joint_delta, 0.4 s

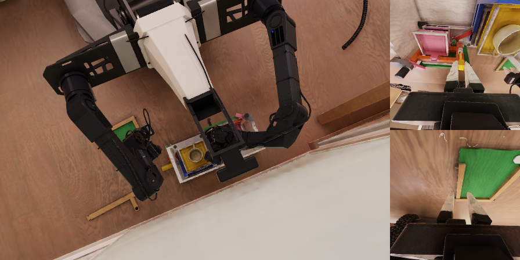R joints 21 132 -25 -63 -15 10, 57 -241 66, -25 -2 -97, 7 -100 0, 27. L joints -55 114 -77 13 43 -42, 206 33 192, -13 2 -99, -3 -100 -1, 12. Camera 328 -115 1494, -13 6 -99, 42 91 0

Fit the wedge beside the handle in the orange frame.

R500500500500500500501 L501507506489499507488
